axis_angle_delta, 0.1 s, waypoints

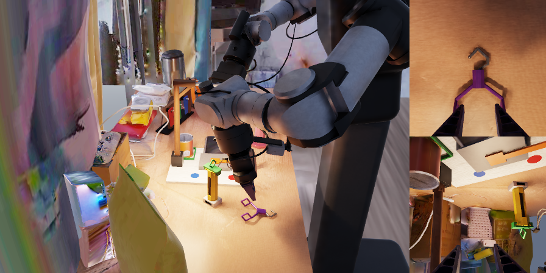R 350 -64 170, 33 67 -67, -90 44 0, 33. L 238 224 69, -36 -1 -93, -2 100 0, 32. Camera 296 1116 759, 7 -86 -51, -100 -7 0

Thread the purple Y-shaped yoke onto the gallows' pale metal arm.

right position: 0.0 -0.1 -0.1; rotation: 0.43 0.59 0.68 0.1; gripper: 3.4
left position: 0.0 0.0 0.0; rotation: -0.57 -0.79 -0.23 0.2; gripper: 3.2
